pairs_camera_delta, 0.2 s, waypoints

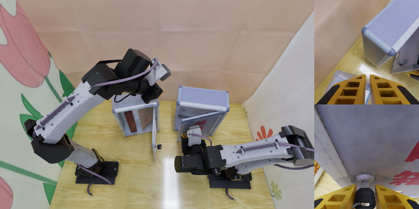R 137 139 773, -17 -49 86, 98 -19 8, 19. L 6 -55 648, 60 5 80, 55 70 -45, 3. Camera 873, -2 -53 -85

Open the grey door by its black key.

R: position x=+2 y=+2 z=+0 rotation rx=+0.5 ry=-0.2 rz=-0.6 grip=-4 | L: position x=+0 y=+0 z=+0 grip=-1
